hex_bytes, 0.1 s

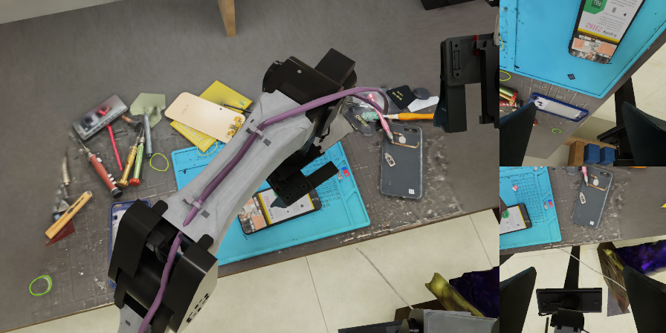R 279 488 262, -6 87 48, 99 0 12, 87. L 19 675 240, -8 100 4, 58 8 -81, 87. Camera 809, 0 93 36, 100 0 0

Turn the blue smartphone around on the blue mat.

80080080080080080000288F83785B7E17CE88E000
